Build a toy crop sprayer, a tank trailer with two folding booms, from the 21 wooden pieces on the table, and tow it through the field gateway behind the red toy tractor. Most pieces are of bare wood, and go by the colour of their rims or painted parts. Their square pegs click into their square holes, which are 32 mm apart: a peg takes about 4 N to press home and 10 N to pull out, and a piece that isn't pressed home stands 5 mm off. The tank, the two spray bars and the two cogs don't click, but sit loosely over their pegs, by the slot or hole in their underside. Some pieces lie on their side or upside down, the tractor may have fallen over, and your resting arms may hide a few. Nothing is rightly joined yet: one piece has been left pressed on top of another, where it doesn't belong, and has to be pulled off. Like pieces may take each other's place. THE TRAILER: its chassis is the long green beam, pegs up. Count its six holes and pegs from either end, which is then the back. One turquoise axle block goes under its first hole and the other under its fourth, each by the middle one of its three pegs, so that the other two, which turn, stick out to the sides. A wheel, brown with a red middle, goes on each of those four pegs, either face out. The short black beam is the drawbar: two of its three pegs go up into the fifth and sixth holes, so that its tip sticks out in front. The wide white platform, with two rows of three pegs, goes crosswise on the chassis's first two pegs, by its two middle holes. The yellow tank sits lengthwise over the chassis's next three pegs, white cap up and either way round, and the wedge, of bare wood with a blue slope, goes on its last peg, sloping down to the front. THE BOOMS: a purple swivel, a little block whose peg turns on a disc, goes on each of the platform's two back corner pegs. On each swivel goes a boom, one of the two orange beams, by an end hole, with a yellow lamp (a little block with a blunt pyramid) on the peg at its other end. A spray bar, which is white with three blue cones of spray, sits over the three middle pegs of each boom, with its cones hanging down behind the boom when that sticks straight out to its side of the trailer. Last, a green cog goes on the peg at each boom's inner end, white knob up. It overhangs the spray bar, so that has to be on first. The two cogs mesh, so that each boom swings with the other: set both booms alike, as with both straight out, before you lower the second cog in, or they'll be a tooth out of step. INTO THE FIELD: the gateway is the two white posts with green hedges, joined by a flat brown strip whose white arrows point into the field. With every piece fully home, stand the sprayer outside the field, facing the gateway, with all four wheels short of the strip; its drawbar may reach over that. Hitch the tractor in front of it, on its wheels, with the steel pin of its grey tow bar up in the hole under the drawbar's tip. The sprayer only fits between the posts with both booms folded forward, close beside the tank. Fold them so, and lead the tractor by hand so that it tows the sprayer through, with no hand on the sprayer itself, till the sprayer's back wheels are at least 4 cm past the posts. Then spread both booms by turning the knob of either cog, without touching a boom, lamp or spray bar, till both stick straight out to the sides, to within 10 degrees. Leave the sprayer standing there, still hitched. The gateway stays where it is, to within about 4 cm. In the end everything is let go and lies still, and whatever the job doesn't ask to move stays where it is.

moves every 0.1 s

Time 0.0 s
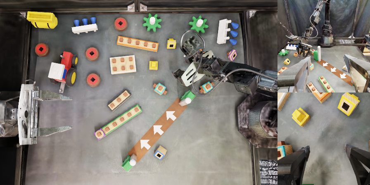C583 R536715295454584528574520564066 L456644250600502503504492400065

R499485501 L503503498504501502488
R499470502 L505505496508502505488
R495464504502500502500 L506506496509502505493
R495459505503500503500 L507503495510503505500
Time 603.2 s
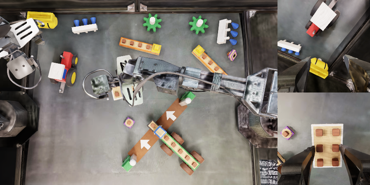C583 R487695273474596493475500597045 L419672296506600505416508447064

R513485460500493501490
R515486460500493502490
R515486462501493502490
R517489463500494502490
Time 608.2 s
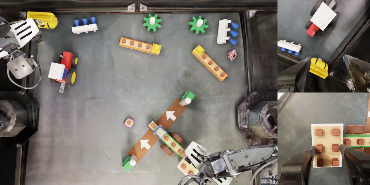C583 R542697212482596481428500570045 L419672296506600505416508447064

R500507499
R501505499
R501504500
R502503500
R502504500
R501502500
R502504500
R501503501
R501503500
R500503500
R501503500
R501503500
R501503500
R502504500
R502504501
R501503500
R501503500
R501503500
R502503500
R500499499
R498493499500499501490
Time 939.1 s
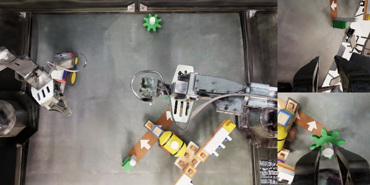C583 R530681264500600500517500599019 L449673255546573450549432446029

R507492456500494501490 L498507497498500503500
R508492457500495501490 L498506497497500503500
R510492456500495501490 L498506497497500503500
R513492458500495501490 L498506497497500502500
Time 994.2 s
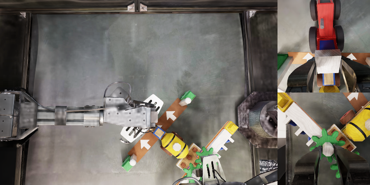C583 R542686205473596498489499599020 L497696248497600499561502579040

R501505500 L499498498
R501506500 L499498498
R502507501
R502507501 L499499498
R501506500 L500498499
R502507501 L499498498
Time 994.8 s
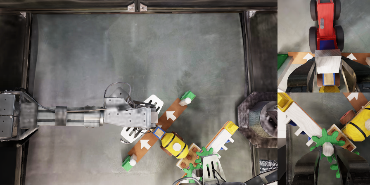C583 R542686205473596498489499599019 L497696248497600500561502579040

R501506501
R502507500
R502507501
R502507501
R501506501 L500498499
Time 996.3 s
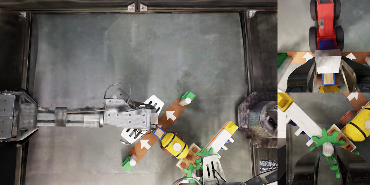C583 R542686205473596498489499599019 L498696247498600500560501580040

R502506500 L498496504
R501505501 L498496503
R501506501 L497497503
R501507501 L497497504
R502507500 L497497504
R502506500 L497496504
R501506501 L497496503
R502506501 L498496504
R502506501 L497497504
R501506501 L498496504
R502507501 L497497504
R501506500 L497497504
R502506501 L498496503
R501506501 L498497503
R502506501 L495496505496499495490
R501506500 L494496507494500492490
R502506501 L494497508495500493490
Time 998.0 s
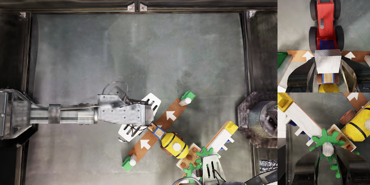C583 R542686205473596498489499599019 L497696248504600496560501580040

R502506500 L493498508494500492490
R502507501 L493497506492500490490
R502507501 L494497505493500492490
R501506501 L494498505493499492490
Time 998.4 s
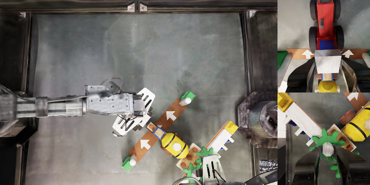C583 R542686205473596498489499599019 L496696250513598489561501580040

R501506500 L493498505492500491490
R502506500 L495498504494499493490
R502507501 L497497504497499496490
R502507501 L497499502
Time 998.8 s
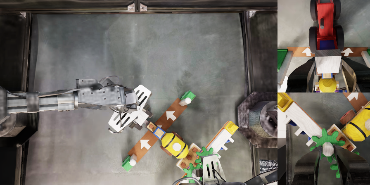C583 R542686205473596498489499599019 L495696250520597484560501580040

R501506500 L497500502
R501506501 L497499502
R501506501 L497499502
R502507501 L497500502
R502506500 L497500502
R501506501 L498499502
R501506500 L497499502
R501506500 L498499502
R501506500 L498499502
R501506500 L498499502
R501505500 L498500502
R501506501 L498500501
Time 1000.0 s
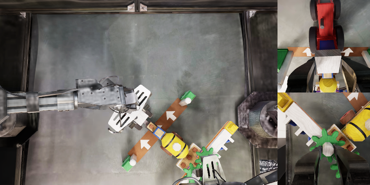C583 R542686205473596498489499599019 L495696250520597483561501579040

R502507501 L498499501
R502506500 L498499502
R502507501
R502507501
R501506501
R501506500
R501507502
R502507501
R501506500
R502506500
R501505500
R501506500
R502506500
R502507501 L501499501
R502506501
R501506500
R502506500
R502506501
R502506500
R502507501
R502506500
R503507500
R502506500
R502505500
R502507501
R502507501 L504500498504500504490
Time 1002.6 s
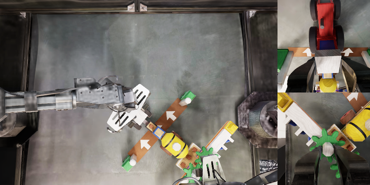C583 R542686205473596498489499599019 L494695251520597483560501580040

R502506500 L507501495507500508490
R502507500 L510504493509501511490
R503507501 L511506492510501511490
R502506500 L508507494510501512490
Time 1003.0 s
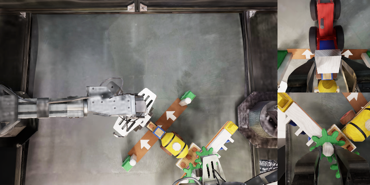C583 R541686205473596498489499599019 L496694250511599491560500580040

R502506500 L507506494510501512490
R502507500 L500505499507501509490
R502506500 L494504503504501505490
R503507500 L491505507502500503490
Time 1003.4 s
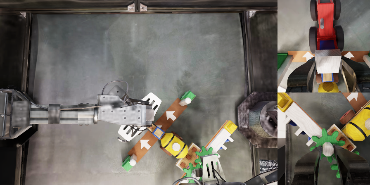C583 R541686205473596498489499599019 L497694248502600498561500579040

R502506500 L490504509502500503490
R502506501 L490502511
R502507500 L490501511
R503506500 L491501513
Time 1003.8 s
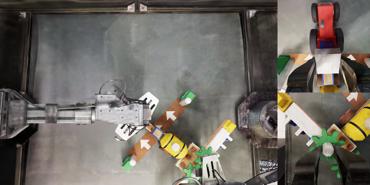C583 R541686205472596499489498599019 L495694249501600499561501579040

R503507500 L490502515
R503507499 L491501514
R504507498 L494502511
R505507498 L495502511
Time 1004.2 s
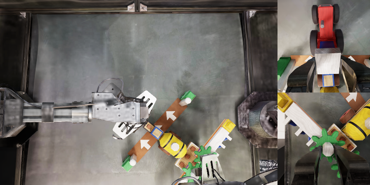C583 R541686206472596499489498599019 L493694250501600499561501579040

R504506499 L495502511
R504506498 L496503510
R504506498 L496501510
R504506499 L496502510
R504506499 L496502510
R504507499 L496502510
R504507498 L496502510
R505507498 L496502509
R505507499 L497501510
R504505498 L497500510
R504506498 L497501510
R504507498 L496502510
R504506499 L496503510
R504506498 L496502510
R504506498 L497501510
R504506498 L496501510
R504506498 L497501511
R504505498 L496501510
R504506498 L497502510
R503505498 L496502510
R504505498 L497502510
R504505499 L496502510
R504506499 L497501510
R504506499 L496502510
R503505497 L497501510
R504506498 L496503510
R504506498 L496501510
R504506498 L496504507504499505490
R504506498 L497506506506498508490
R504506499 L496508504508498512490
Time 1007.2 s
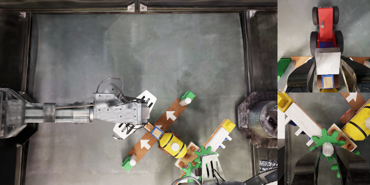C583 R541686206472596499489498599019 L493694251497600501561501580040

R504505498 L496508505509498513490
R504505498 L499508503508498511490
R504506498 L503506501506499508490
R504505498 L504506499505499506490
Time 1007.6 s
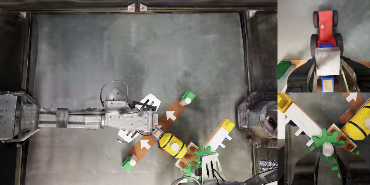C583 R541686205472596499489498599019 L493694250487599507559502581040

R504506498 L503506499503500504490
R504505498 L504506497502500503490
R503505499 L506505494
R503506499 L507504492
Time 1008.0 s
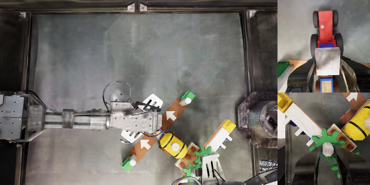C583 R541686205472596498490499599019 L494694250485598508559502581040

R503506499 L508504490
R503505500 L506504492
R502506501 L505503493
R502506500 L503504494
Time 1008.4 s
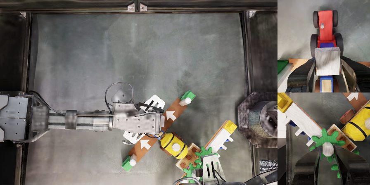C583 R542686205473596498489499599019 L495694250484598508558502581040

R501505502 L502505495
R501505501 L502504494
R501505501 L502504494
R501505501 L502504494
R502505501 L502504494
R501505501 L502504495
R501505500 L501505494
R501505500 L502504495
R502506501 L502504495
R501505501 L501505494
R501505501 L502504494
R501505501 L502504495
R502505501 L502504494
R502506501 L501505494
R502506501 L503504493504501504490
R502506501 L503503492507501506490
R501505501 L500503492508502508490
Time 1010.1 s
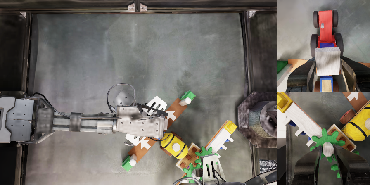C583 R542686205473596498489499599019 L496694249481598511558501581040

R502505501 L498502494507502508490
R502505500 L494501499505501505490
R502506501 L492501503503500503490
R501505500 L492501503
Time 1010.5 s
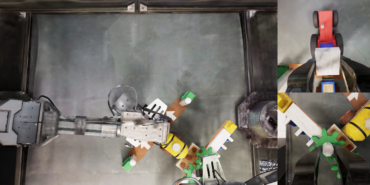C583 R542686205473596498489499599019 L494694250475595517559501581040

R502505501 L491497503
R502505501 L494497501
R501505501 L495498503
R502506502 L494497503
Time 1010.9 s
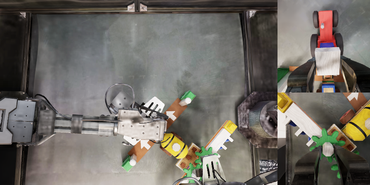C583 R542686205473596498489499599019 L492694251475595517558501581040

R501505500 L493496503
R501505501 L493497503
R502505500 L496498501
R502506501 L498497500
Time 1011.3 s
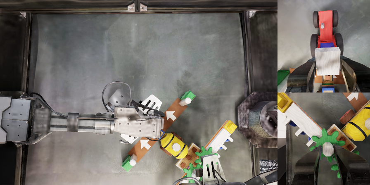C583 R542686205473596498489499599019 L490694252475595517558501581040

R501505501 L499499499
R502506501
R501505500 L499498499
R501505500 L498499499
R502506501 L499499498
R501506501 L498498498
R502506502 L498499498
R501505501 L498499498
R501505500 L499497499
R502505501 L499498499
R502506501 L499497498
R501505501 L499498498
R502506501 L500497498
R502506501 L499497498
R501505501 L499497499
R501505500 L499498498
R502506501 L499498497
R502505501 L499498497
R502506502 L500499497
R502505501 L499499498
R501505501 L499499498
R501505500 L499498498
R501505500 L500498497
R502505501 L500498498
R502506501 L500498498
R501505500 L500499499
R501505501
R502506501
R502506500
R502505500
R502505501 L500498498
R502505501
R502505501 L500499498
R501505501
R502506501
R502505501
R502506501
